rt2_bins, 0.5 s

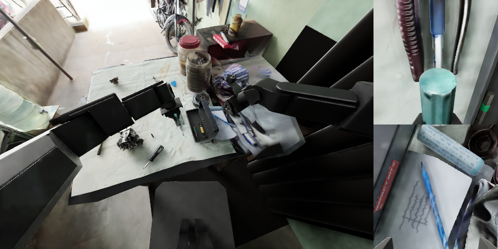R 558 -173 152, 35 24 -91, 57 -82 0, 56. L 554 76 71, -12 -26 -96, 31 -93 21, 16. Base. Camera 220 25 580, 50 0 -87, -1 -100 -1

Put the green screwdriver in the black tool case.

0 128 128 128 128 128 128 108 146 75 126 89 114 107 255 128 128 128
